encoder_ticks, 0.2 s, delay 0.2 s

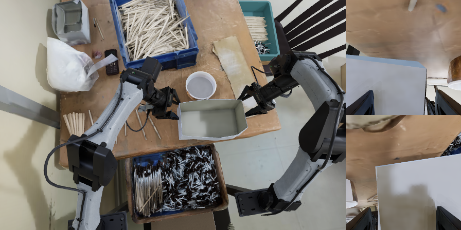R joints -13 125 99 -90 -38 65, 343 -282 90, -20 68 -70, -98 -11 17, 61. L joints -30 139 125 -70 43 -108, 369 -33 85, -28 -62 -73, 95 -29 -11, 61. Camera 150 12 760, 29 -4 -96, -15 -99 0
1900,3472,3172,1028,1610,2793,61,1709,3634,3466,1253,2534,824,61

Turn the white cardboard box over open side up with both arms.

1938,3485,3189,1012,1571,2852,60,1683,3673,3534,1203,2578,793,60
